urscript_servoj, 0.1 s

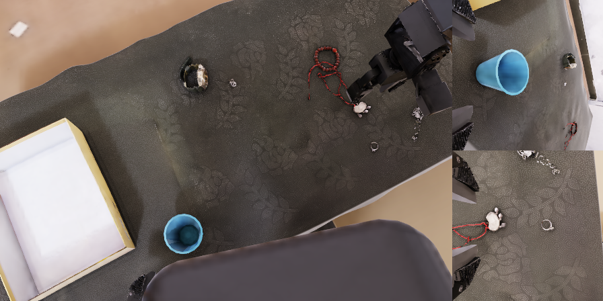R joints -16 -54 14 -78 79 -84 42, 312 -427 81, -6 5 -100, 9 99 5, 57. L joints 62 20 -5 -119 -7 -7 -14, 149 125 91, 67 -48 -56, -58 -81 0, 82. Camera 158 11 928, 21 -10 -97, -44 -90 0
servoj([-0.2850, -0.9426, 0.2463, -1.3687, 1.3784, -1.4676, 0.7310]) # right
rq_move(80) # right
servoj([1.0862, 0.3468, -0.0882, -2.0825, -0.1146, -0.1193, -0.2465]) # left
rq_move(0) # left

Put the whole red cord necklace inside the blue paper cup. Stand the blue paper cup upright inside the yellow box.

servoj([-0.2567, -1.0456, 0.3835, -1.5890, 1.6638, -1.3966, 0.4049]) # right
servoj([1.0846, 0.3645, -0.0972, -2.0838, -0.1030, -0.1187, -0.2288]) # left
